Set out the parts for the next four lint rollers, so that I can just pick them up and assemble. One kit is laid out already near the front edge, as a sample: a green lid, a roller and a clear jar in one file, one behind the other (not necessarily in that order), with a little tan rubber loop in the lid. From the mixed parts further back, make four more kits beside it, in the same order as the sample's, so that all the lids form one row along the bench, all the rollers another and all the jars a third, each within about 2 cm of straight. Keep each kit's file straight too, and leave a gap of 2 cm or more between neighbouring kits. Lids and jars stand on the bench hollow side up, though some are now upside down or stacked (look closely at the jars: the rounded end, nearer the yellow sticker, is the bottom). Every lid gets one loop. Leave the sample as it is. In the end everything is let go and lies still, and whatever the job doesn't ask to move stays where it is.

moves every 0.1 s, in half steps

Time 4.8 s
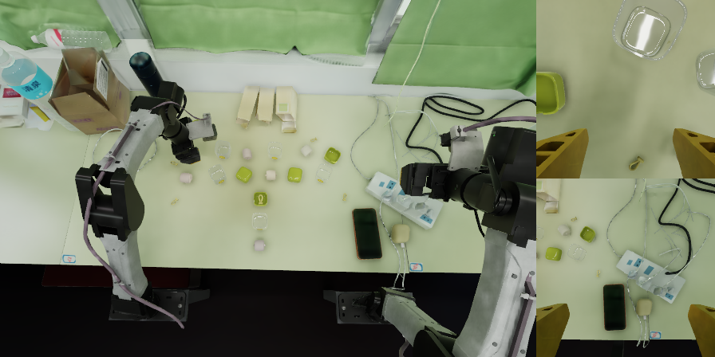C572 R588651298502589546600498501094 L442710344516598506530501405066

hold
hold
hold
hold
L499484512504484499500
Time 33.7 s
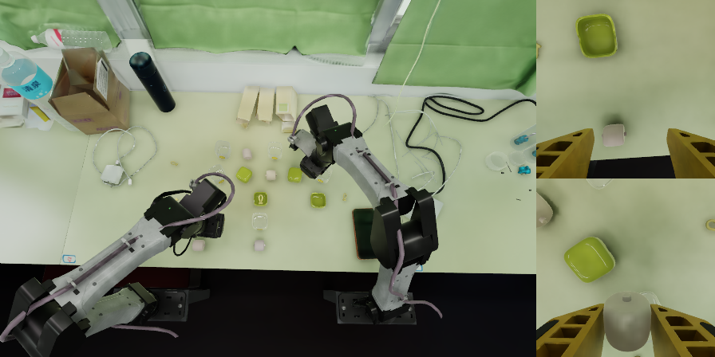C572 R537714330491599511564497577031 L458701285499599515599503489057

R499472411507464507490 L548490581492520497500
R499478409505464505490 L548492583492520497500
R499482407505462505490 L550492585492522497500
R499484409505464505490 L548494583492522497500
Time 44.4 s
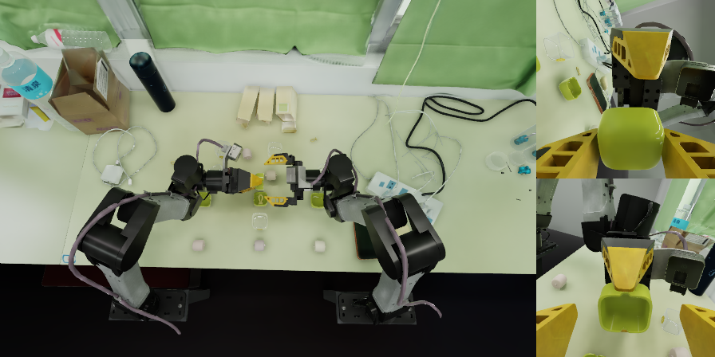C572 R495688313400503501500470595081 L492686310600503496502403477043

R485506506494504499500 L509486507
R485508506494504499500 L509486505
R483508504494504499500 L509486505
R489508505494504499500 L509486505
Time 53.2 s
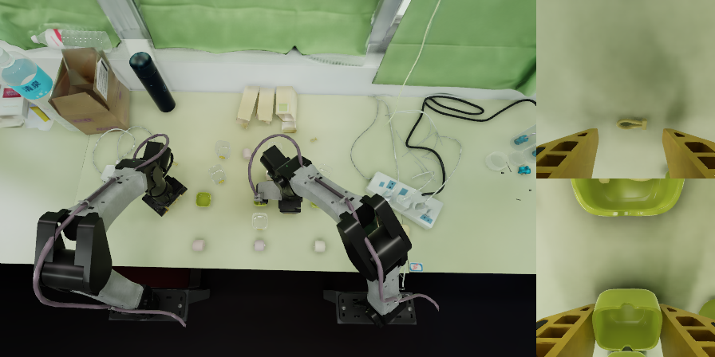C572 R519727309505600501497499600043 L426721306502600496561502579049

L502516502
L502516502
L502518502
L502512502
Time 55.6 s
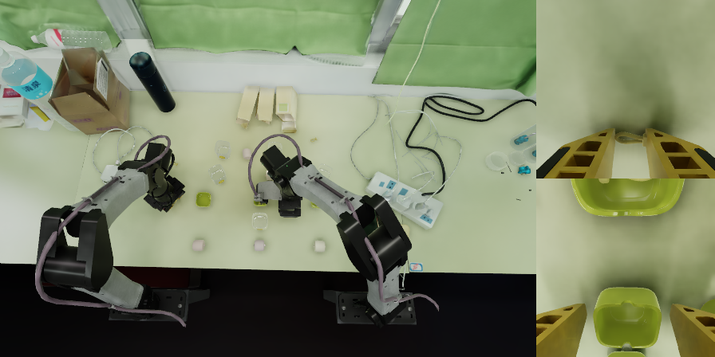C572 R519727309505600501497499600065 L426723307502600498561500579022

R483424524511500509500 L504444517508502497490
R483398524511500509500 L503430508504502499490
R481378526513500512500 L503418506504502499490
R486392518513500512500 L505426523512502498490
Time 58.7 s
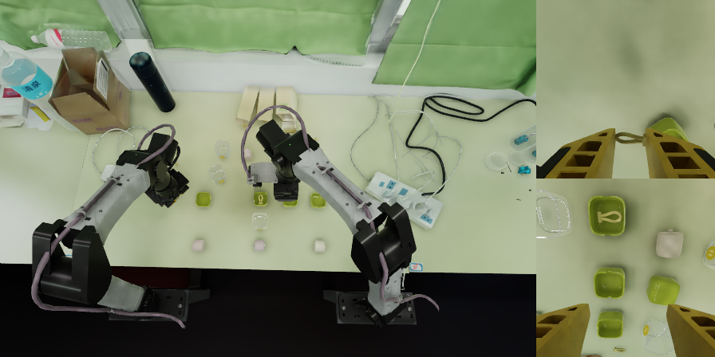C572 R513705316497600503494496600058 L433710308502600498567500574022

R468524550492488515492 L566494500498504500490
R461522558494488519500 L576496501498504500490
R475522537492492513500 L552504500
R483530526493494509500 L535526496494496501490
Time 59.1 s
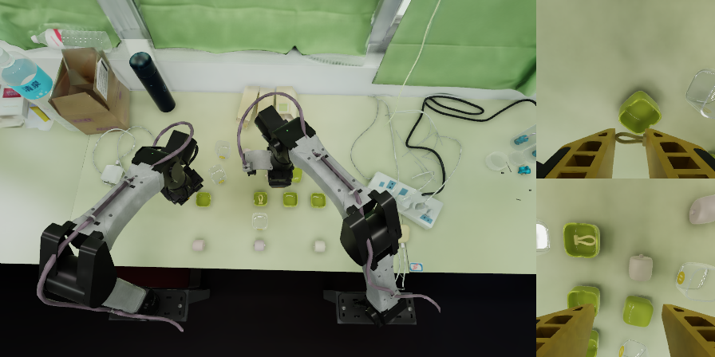C572 R507706325487599503489496599052 L444706309503600501571497571022

R483536524493494505500 L527542493492496501490
R485540524493496505500 L529546492492498501490
R489542523492498503500 L527546493492498501490
R496534518494500501500 L519540492492496501490
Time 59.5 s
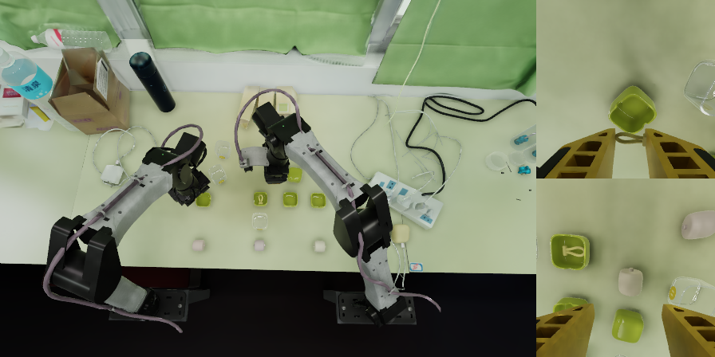C572 R504709328484599501487496599052 L447709308503600500572498570022

R499534510 L511542491492496501490
R503536504 L507542493494496501490
R506540503494500499500 L505546491492496501490
R508546499492500497500 L502550484490496503490
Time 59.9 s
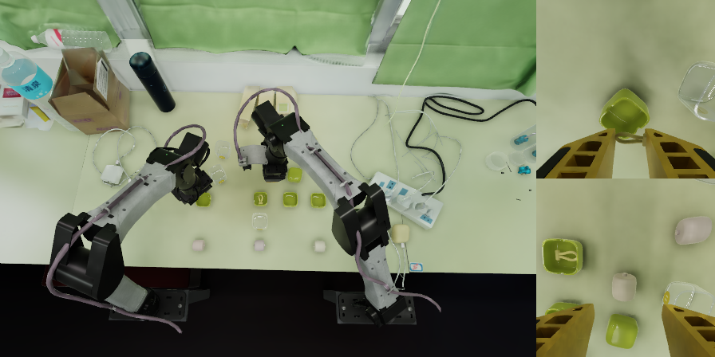C572 R502709330482598503486495599052 L449711310503600501571497570022

R510552497491502495500 L500554482490496503490
R511552493491502495500 L499550478490496503490
R513550492491502495500 L497546475488496502490
R515546490491502495500 L497540477488496502490
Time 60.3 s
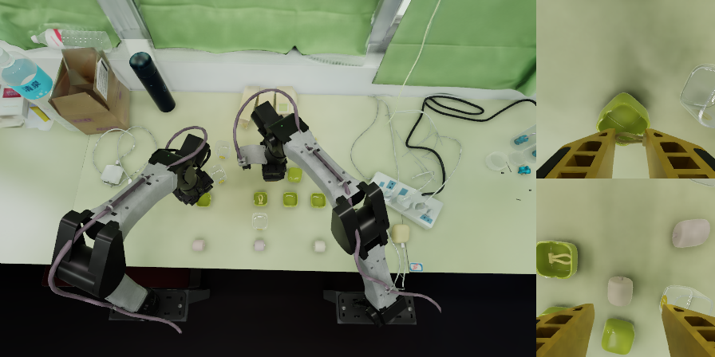C572 R501711331481598503486494599052 L449713310503600501571497570022

R516542488489502495500 L499538478490496503490
R515540490489502495500 L499536480490496503490
R515538490491502495500 L499536478490496503490
R513536490491502495500 L498530482490498503490
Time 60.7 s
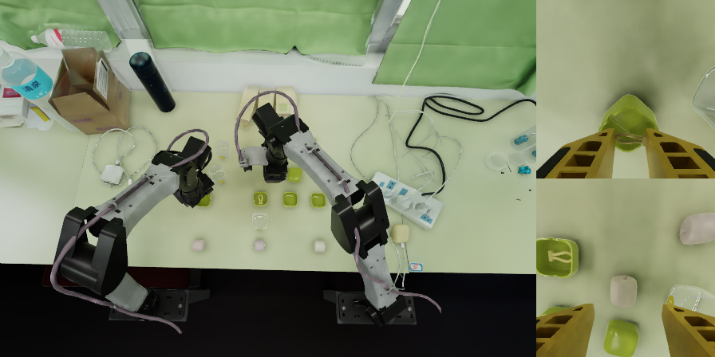C572 R502713330482598501486496599052 L449715309502600499571499571022

R509524493495502495500 L499516490494498501490
R502512498 L500506496
L500502498500500500504
L500502498500500500490
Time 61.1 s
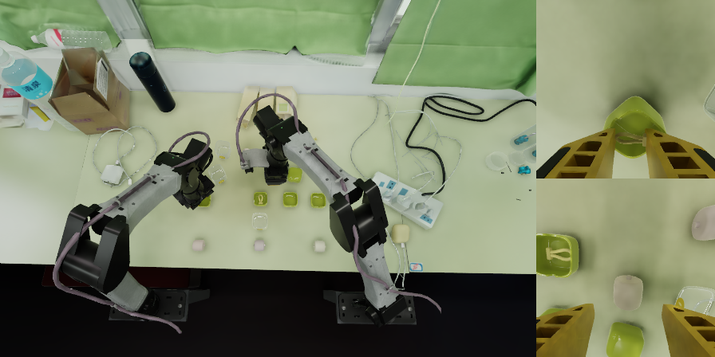C572 R503716329484599499487499599052 L449718307501600496570502571022

L500500500500500500493
L500498500500500500493
L500498502500500500493
R502518498498504498500 L500498502
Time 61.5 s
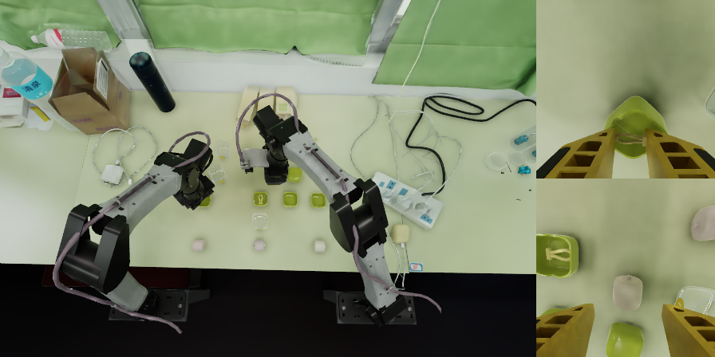C572 R503716330484599499487498599052 L449718307501600496570502571022

R505534495496506498500
R507542493496508498500
R507540491494510497500
R505524495496508498500
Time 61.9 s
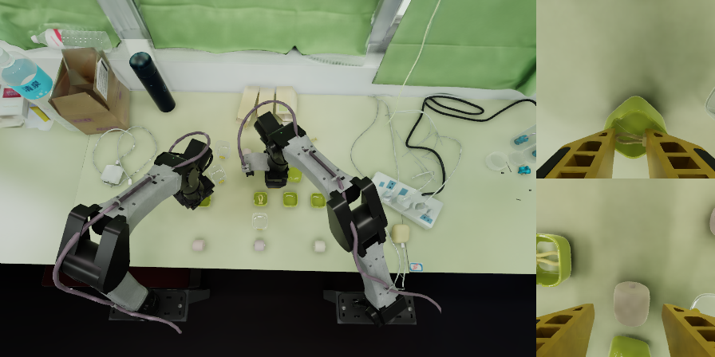C572 R504722328484599498489500599052 L449718307501600496570502571022

R502516500498506498500
R500514504
R500516504502504500500
R500518502
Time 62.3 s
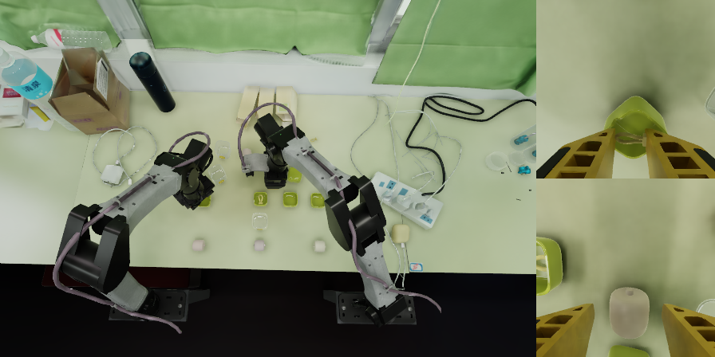C572 R504725329484599499490500600052 L449718307501600496570502571022

R500518500
R500516504
R500512502
R502506500
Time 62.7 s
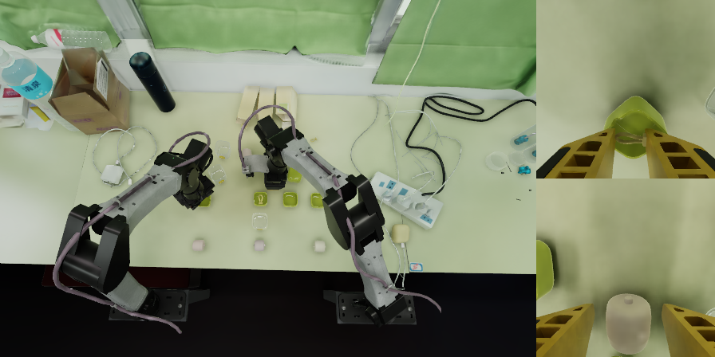C572 R504728329484599499491500600052 L449718307501600496570502571022

hold
hold
hold
R500498502502502500466 L502500502502500500514
R500498502502502500466 L502500502500500500510
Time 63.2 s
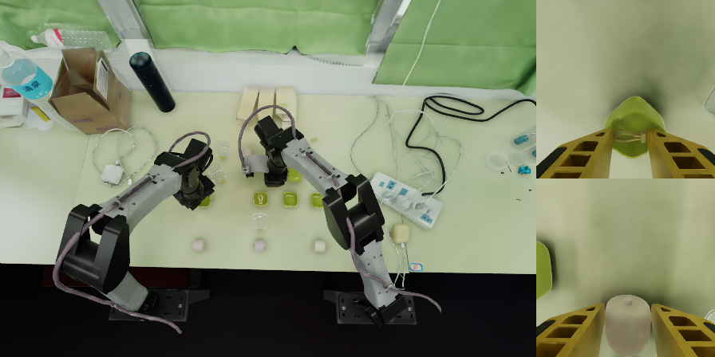C572 R503728329484599499491500600032 L449718308501600497570502571029

R502498500502502500484 L500500500500500500505
R502498500502500500489
R502498498502500500489
R502498498500500498489
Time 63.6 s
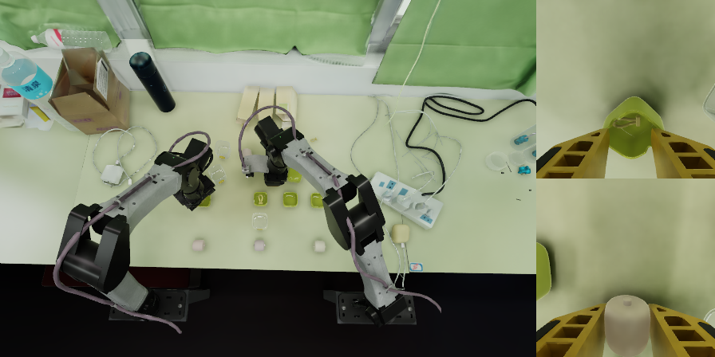C572 R503728329484599499491499600030 L449718308501600497570502571032

hold
R497468506506500503490
R493438509509500505490
R490410515513500508490
R486402518515500510490
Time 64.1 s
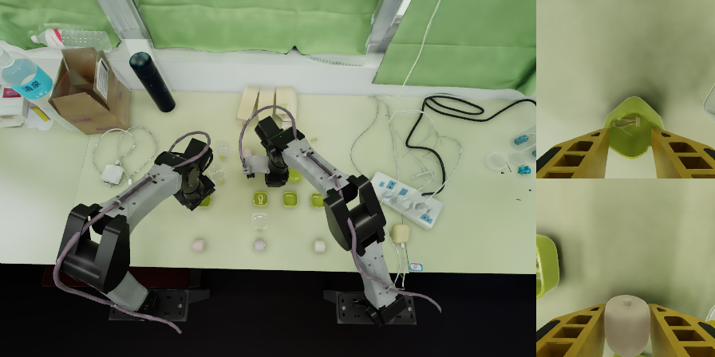C572 R505726328485599498492501600030 L449718308501600497570502571032

R488404499515500510490
R498414471511502507490
R509430441505502505490
R507448442
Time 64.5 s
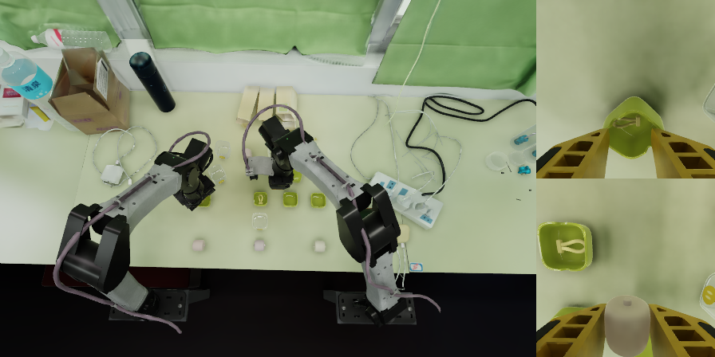C572 R508718322485599500494499600030 L449718308501600497570502571032

R499462441 L505472509506502499500
R497466441505500505490 L508444519510502497500
R502466432505500505490 L514416532519504494500
R496464449507500507490 L516418536521504493500
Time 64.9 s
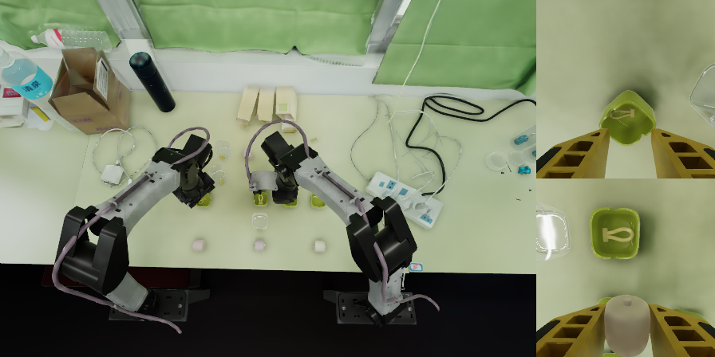C572 R510718313486599499494500600030 L449714309502600497570501571032

R497466445507500507490 L519428541520512500513
R500470436507502507490 L523444541515520508513
R503474426505500505490 L523454543512524514506
R503472424505502507490 L522470553514526518521
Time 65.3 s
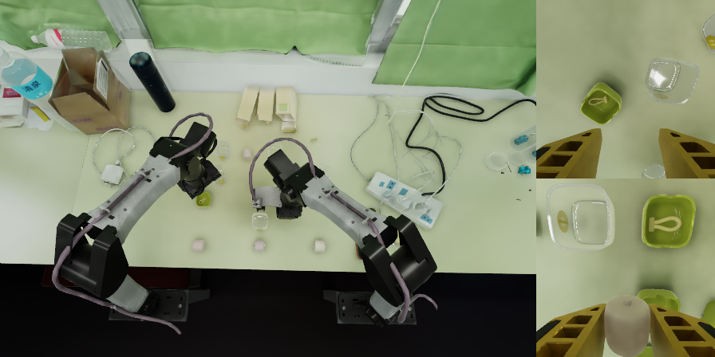C572 R513717300485599500495499600030 L455702316502600507575494566049

R503474426505502507490 L519486559515528522521
R505478426505502507490 L519490561515528522510
R503484426505502507490 L515502556512524520507
R505492424505504507490 L513514554510520517507
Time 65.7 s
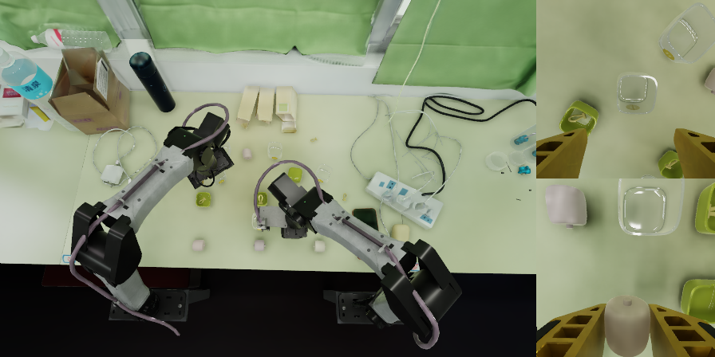C572 R516717287485599501496499600030 L460701324497599513582495557069

R505494428503504506490 L510524546508516517500
R501506446503504504490 L502534529504512515500
R496516465503502504490 L498534518505508511500
R495520475 L493530509503506508500
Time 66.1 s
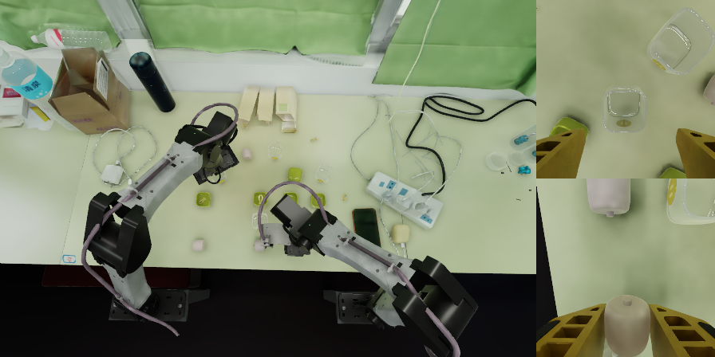C572 R518721277484599501497498600030 L462706328494599515585497553071

R497516477 L490534501499506508500
R492510487501500504490 L487532494497504510500
R489504495 L487528494497504510500
R486502500 L489522495497504510500
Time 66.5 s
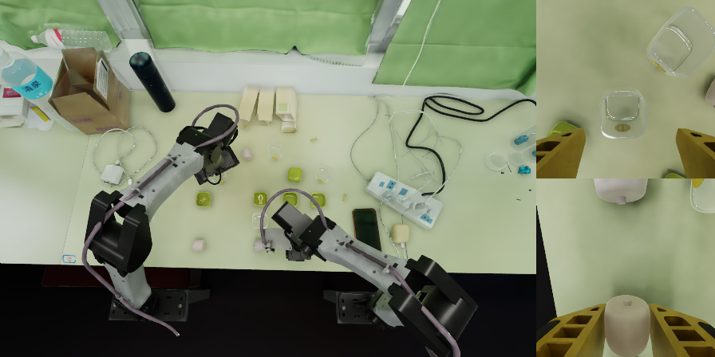C572 R519725275484599501499498600030 L462707328494599515585497553071

R488506499502498502490 L488520497497504508500
R490510497 L488518497499504508500
R492514497 L488518497499504508500
R493514495498498498490 L490516497497504508500
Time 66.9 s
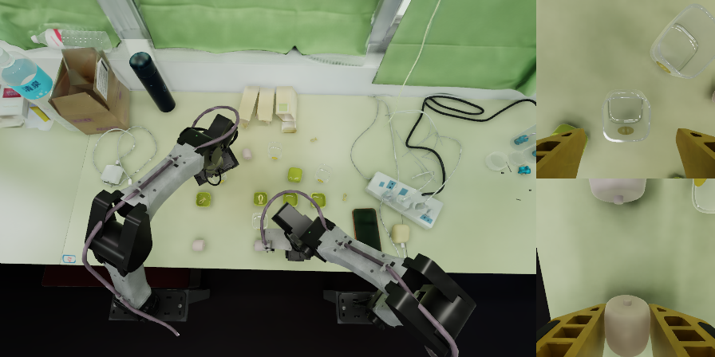C572 R519726275484599502499498600030 L461709327492599514586499552071

R493508495 L494510499
R490502497 L496504500
R488498499
R488498499
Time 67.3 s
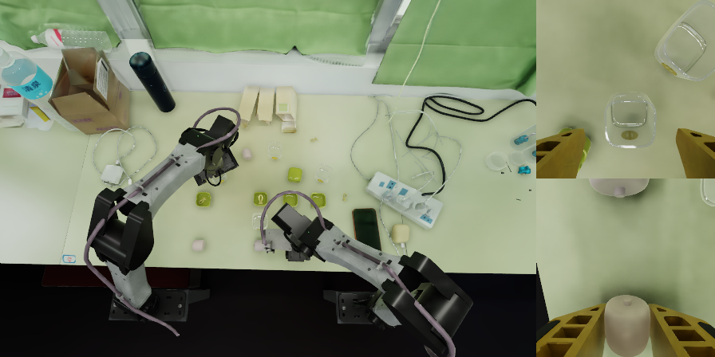C572 R520727275485599501499499600030 L460710327490599514586501551071

R488498499
R490496501
R492494503
R491494505
R491494505
R491494505
R491494505
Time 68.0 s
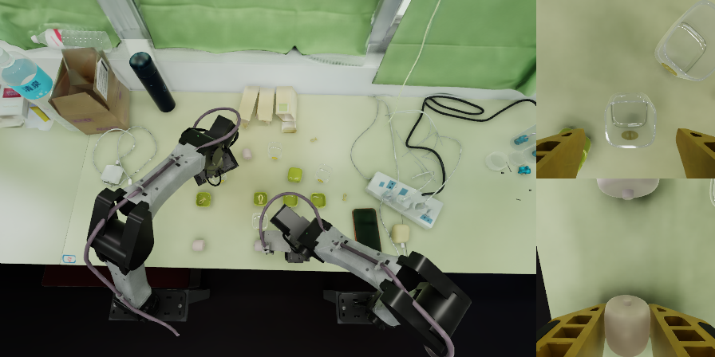C572 R519728274486599501498499600030 L460710327490599514586501551071

R493494505
R496496503
R498498502
R498498502
hold
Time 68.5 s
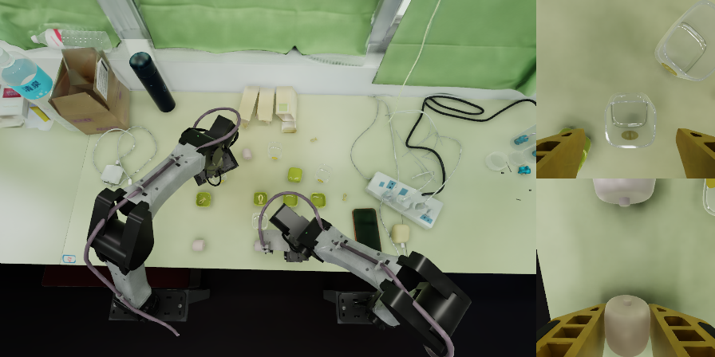C572 R518727275485599501498499600030 L460710327490599514586501551071

L500512498
L500524496
L499530494
L500528496500502500500
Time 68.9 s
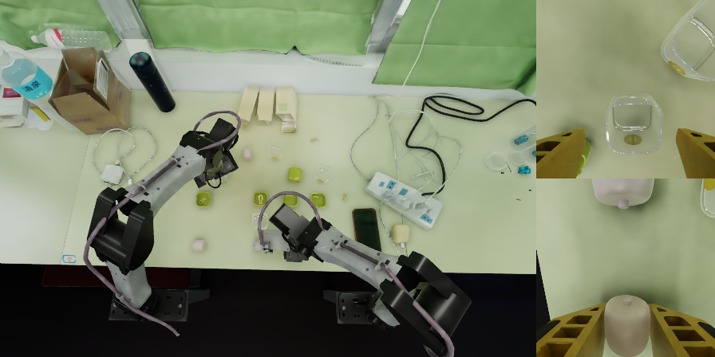C572 R518727275485599501498498600030 L460713327490599514586502551071

L502522498
L504520502
L504522502
L506528503
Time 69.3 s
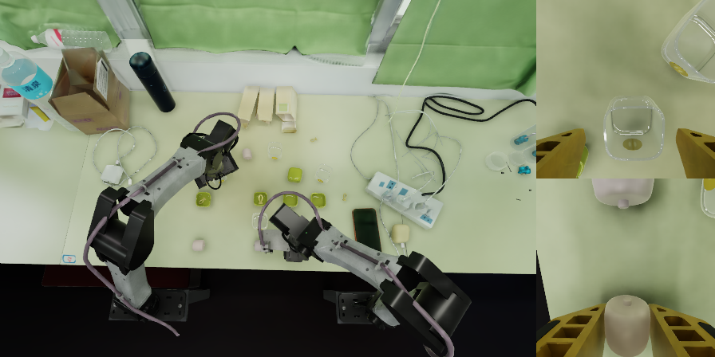C572 R518727275485599501498498600030 L460714327491599514586501551071

L504532502500502500500
L504532500
L502528498
L502522498
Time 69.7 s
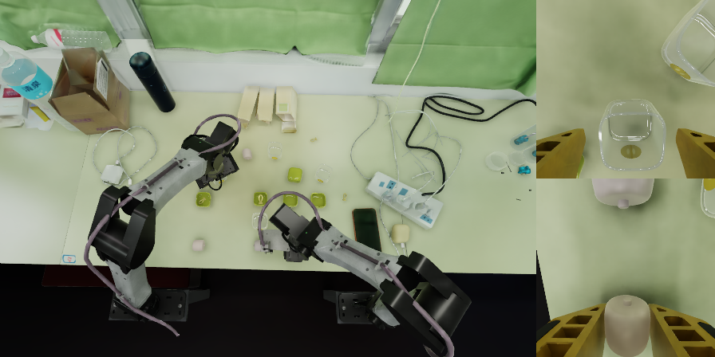C572 R518727275485599501498498600030 L460716327491598515586500551071

L502518498
L502518498
L502518498
L502516498
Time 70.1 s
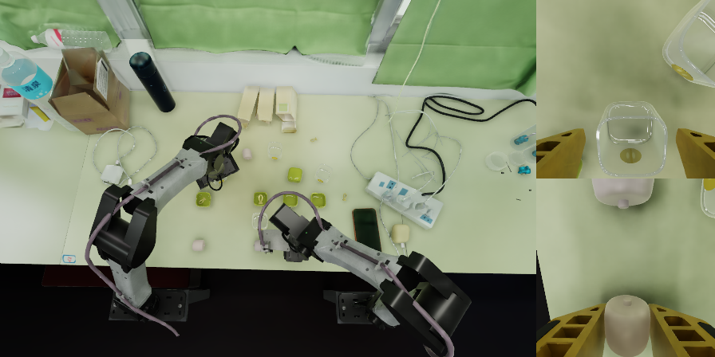C572 R518727275485599501498498600030 L460718327491598515586500550071

L502510498
L502504500
hold
hold
hold
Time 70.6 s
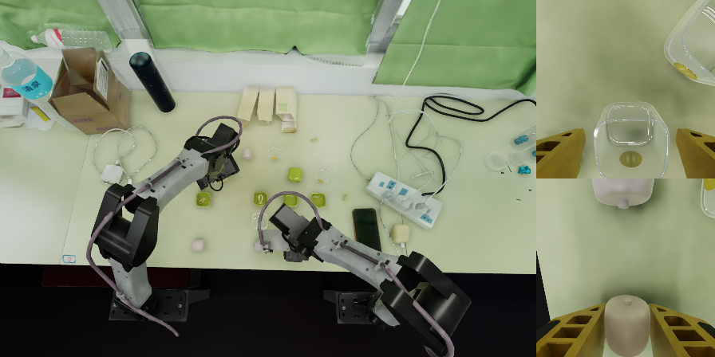C572 R518727275485599501498498600030 L460719327491599515587501550071

R500500500500500502523 L500500500500500500463
R500500500500500502523 L500500500500500500463
R500500500500498500515 L500500500500500500482
L500500500500500500489
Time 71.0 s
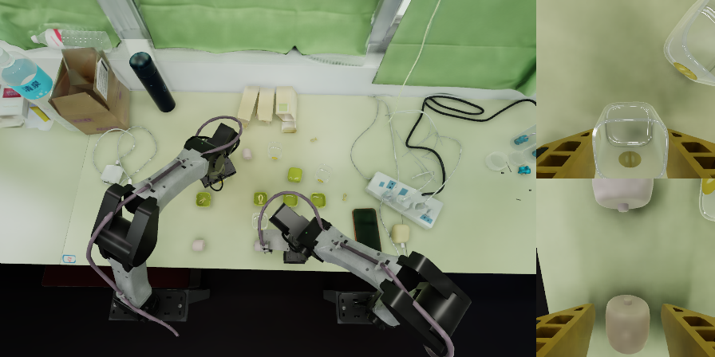C572 R518727275484599501498498600051 L460719327491598515587501550046

L500500500500500500489
L500500500500500500489
R489454511505500507500 L507450511509502495490
R475406521512500514500 L512402520515502492490
R473388537514502516500 L503396492513510494490
R478390548514502516500 L497394473513518494490
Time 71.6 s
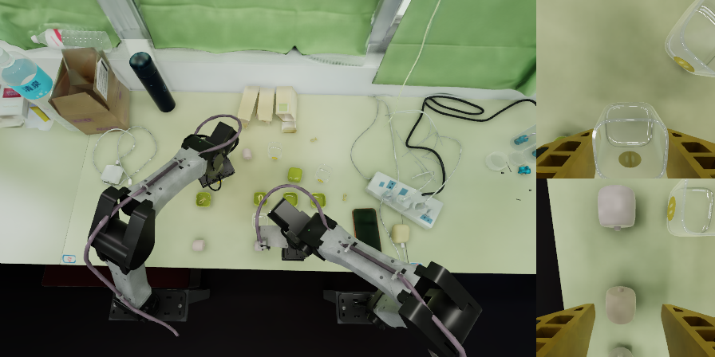C572 R516718277482598503498496600051 L460716326490599513587502549046

R496412546507504507500 L488408448509526495490
R504440535505504505500 L486440448502522498490
R506460551504504502506 L483458439500526498490
R516478564498506498506 L485460430502528496490
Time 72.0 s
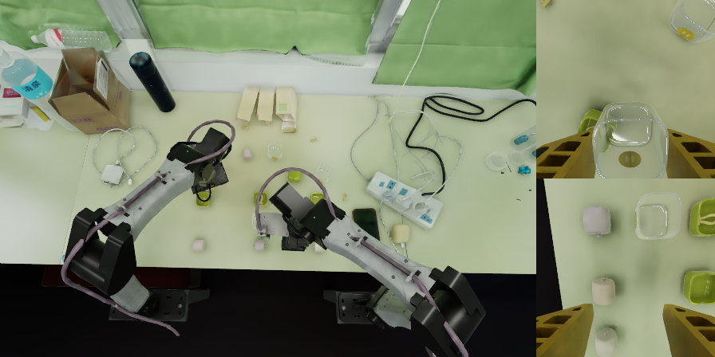C572 R516707284480598506501494600055 L456707316491598515593502537046

R519488575495506495500 L485454426505532495490
R516498579497504496505 L491452430507532493490
R512498580498504498505 L490460432507534493490
R512496584 L489470428505534495490
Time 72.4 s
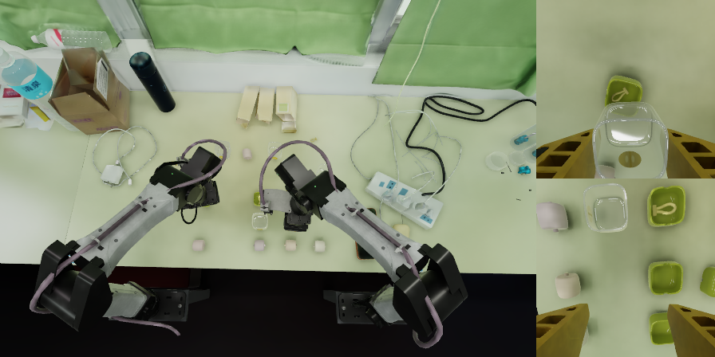C572 R518706298483598504505497600061 L453703303494598516598503522046

R511496586500504500505 L490488434505534493490
R511498586500504500505 L492504438507532493490
R511498586500504500500 L491518440505532495490
R511502586500504500500 L497534457500524496490
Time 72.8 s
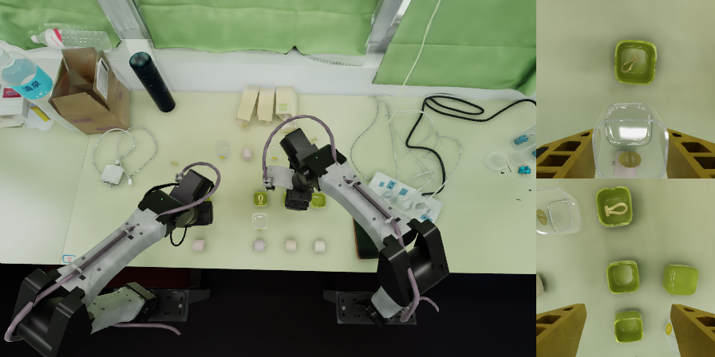C572 R520705312483598505509496600066 L450707292497598518600502506046

R511504586500504500500 L502544480499514496490
R512506582500506500500 L505550493499508496490
R509506554 L503536492496504498490
R511516544 L503528490494504497490
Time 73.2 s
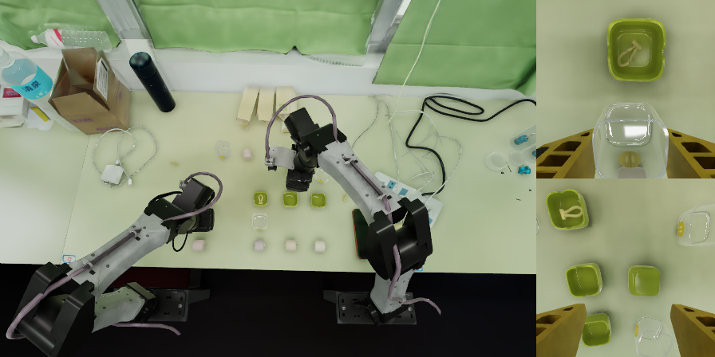C572 R521706324483598506512496599066 L450715290498598518600502502046

R509522539 L506518497
R511528542496502498500 L506518499
R512528536 L504516497
R508526519 L504508497
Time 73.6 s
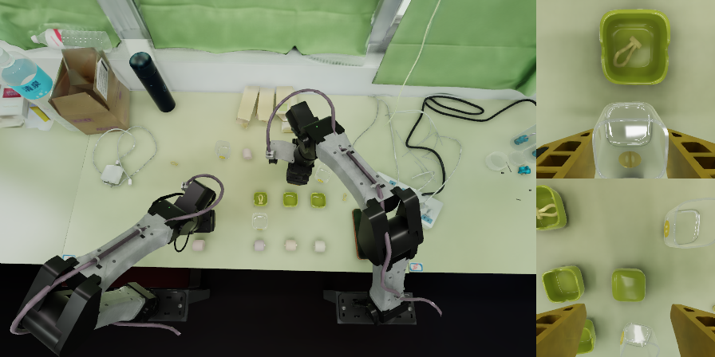C572 R522709329483598506512496599066 L450718290498598517600502501046

R507524507 L504502499
R508524503 L506498501
R510530497494502497500 L506496501
R513536490490502497500 L504496499
